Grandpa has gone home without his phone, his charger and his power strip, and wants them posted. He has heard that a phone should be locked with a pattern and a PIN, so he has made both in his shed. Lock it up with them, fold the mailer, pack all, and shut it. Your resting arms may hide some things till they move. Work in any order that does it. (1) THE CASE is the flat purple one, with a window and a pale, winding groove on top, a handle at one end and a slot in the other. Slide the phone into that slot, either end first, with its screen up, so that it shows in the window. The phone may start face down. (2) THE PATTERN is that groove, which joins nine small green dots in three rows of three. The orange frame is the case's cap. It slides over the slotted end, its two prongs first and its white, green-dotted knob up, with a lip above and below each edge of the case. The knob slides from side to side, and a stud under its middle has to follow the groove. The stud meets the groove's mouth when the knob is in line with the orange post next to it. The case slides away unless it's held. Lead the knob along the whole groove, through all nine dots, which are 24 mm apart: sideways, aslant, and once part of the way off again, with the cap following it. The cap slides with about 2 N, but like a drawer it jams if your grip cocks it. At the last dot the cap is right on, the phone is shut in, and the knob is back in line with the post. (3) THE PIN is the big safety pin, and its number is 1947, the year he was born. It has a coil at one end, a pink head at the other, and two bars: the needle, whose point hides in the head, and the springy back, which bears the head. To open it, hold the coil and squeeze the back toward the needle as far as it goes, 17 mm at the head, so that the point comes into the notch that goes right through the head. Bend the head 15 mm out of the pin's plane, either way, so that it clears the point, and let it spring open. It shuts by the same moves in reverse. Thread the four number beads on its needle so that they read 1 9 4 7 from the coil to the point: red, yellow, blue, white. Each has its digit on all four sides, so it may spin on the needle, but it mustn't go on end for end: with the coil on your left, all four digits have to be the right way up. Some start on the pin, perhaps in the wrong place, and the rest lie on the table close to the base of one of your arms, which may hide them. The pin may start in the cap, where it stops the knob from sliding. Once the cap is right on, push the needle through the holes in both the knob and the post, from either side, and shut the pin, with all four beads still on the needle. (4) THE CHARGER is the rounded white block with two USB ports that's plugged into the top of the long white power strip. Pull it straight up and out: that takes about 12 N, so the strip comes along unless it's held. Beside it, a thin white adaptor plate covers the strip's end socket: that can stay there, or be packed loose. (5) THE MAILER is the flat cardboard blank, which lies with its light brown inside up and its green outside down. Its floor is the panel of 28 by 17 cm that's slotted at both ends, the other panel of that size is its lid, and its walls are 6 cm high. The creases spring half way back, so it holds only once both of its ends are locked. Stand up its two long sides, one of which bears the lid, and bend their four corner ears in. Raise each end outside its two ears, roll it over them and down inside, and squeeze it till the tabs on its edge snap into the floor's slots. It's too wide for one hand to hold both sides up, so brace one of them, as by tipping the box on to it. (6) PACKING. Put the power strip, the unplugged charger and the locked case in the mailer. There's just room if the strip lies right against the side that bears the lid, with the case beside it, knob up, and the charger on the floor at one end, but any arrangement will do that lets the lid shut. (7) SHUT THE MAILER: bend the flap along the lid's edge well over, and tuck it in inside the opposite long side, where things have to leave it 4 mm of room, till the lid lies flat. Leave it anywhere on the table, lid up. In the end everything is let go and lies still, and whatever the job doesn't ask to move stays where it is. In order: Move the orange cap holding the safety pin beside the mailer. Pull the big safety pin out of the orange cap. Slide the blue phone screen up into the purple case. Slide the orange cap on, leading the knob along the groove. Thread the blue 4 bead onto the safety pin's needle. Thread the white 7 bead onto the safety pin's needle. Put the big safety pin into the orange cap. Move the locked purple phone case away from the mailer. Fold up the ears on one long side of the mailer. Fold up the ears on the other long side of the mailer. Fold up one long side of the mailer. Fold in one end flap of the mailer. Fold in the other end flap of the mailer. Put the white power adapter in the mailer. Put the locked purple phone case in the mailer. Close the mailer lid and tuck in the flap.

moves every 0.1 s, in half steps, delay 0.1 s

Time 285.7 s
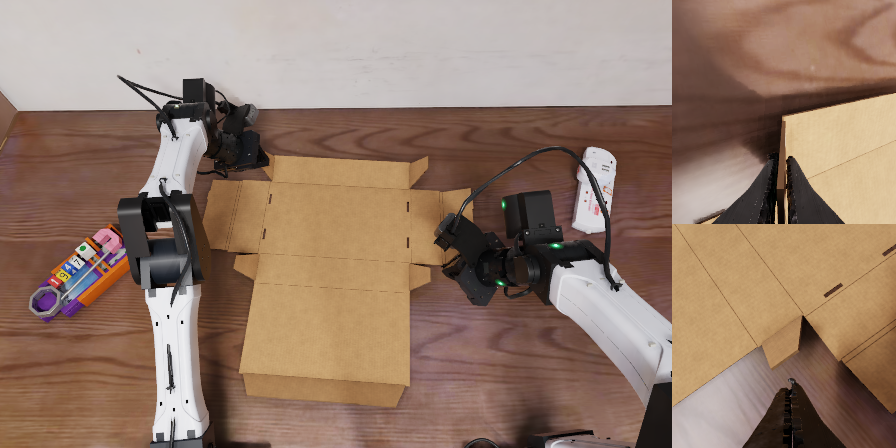C561 R549683328455583534561501579000 L467698398553580529585452479003

R501486502507498502500
R503488500
R503488500
R503490500
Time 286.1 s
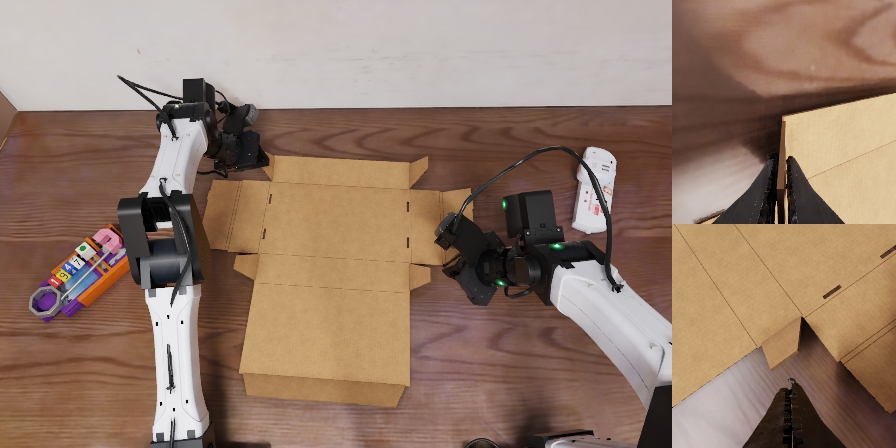C561 R549682328455583534561501579000 L467698398552580529585452479003

R501490502
R502490499
R500490500
R502490499
R502490499
R502490499
R502490499
R502492499
R500494500
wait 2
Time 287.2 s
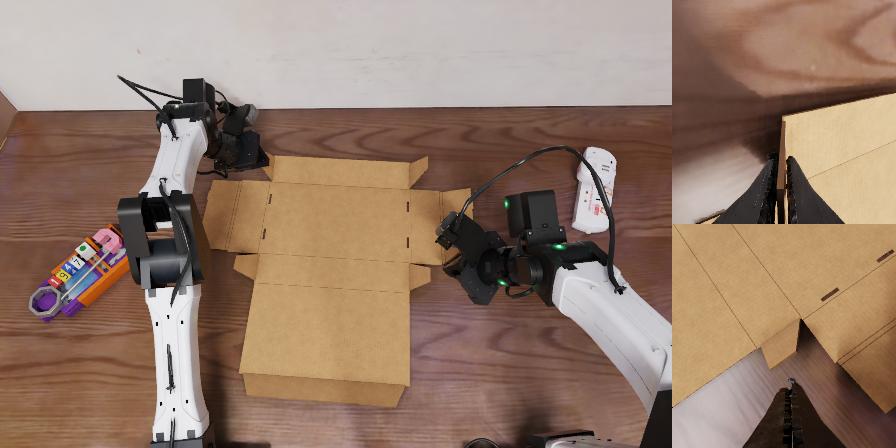C561 R549682328455582535561500579000 L467698398552580529585452479003

R492492530503484490540 L499500496
R483486562505470479540 L500500490501498502499
R475484588506458471540 L499498478506498501499
R473492589509452464540 L498498470510496500499
R474496590510450463531 L499498458514496499499
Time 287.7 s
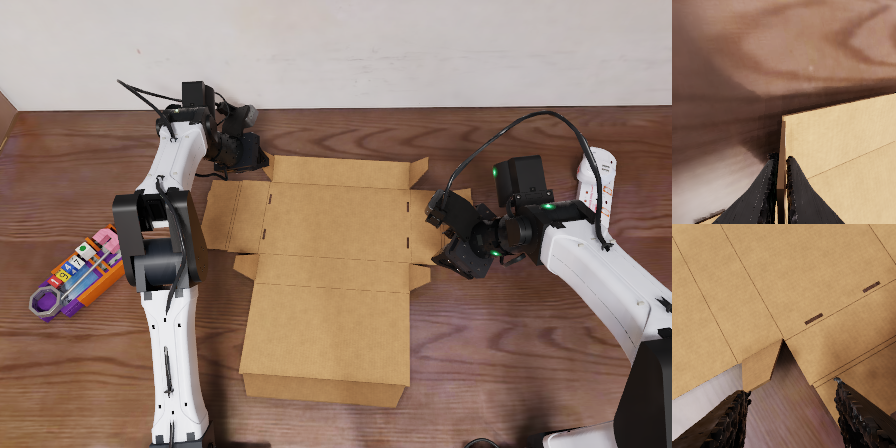C561 R545678340458586528547494588068 L467698396552578535585454476003

R477496591512450462511 L499496451519494499499
R478500593511452460500 L500496446520494497499
R477502591511452460500 L500496443521494495499
R474510590510458466500 L500498443521494495499
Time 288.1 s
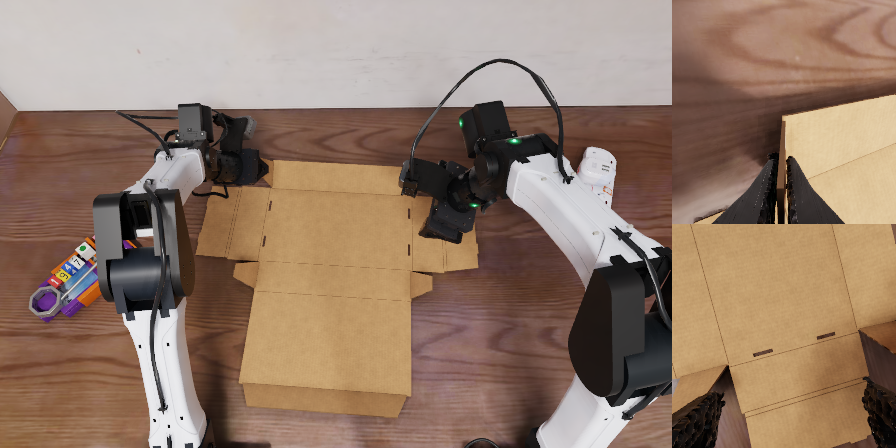C561 R540675356466591523522484596079 L467696390551571549586459469003

R472518590508464470500 L500498443521494495499
R469528587504476478500 L500498446521494495499
R465536585503484483500 L500500448522496494499
R462546577499490488500 L497500452522496494499
